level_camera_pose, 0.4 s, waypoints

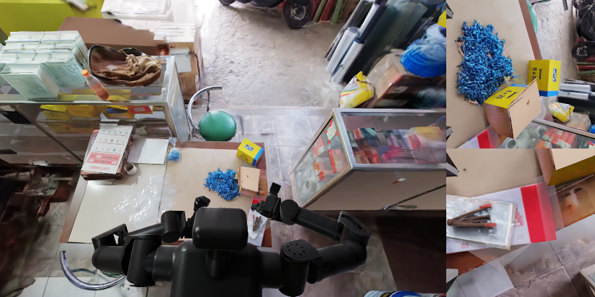R 230 1221 271, -1 100 -1, 89 0 -45, 94. L -39 1161 317, 41 58 71, 86 0 -50, 105. Camera 1361, 1 88 48, 100 -2 0
R557805318499600499589500455094 L490790329541558571586500450105

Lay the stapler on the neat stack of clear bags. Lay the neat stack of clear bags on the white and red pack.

R560800320499600500589501455107 L490790329541557571586500450104
